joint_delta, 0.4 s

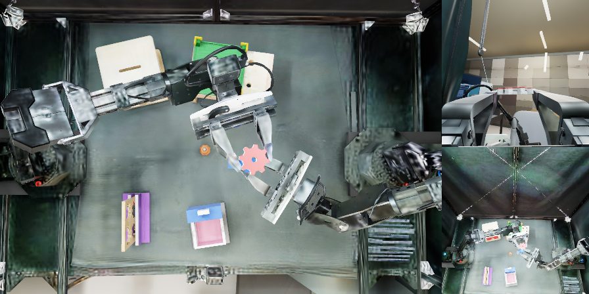R joints 25 -13 47 -110 62 130, -1 -59 278, 50 87 -2, -87 50 0, 17. L joints 22 33 -17 -120 99 98, 4 -60 401, -80 -28 52, -30 95 6, 45. Camera -2 2 884, 6 -2 -100, 0 -100 2

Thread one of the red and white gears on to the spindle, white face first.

R500500500500500500483 L492521482509515536455
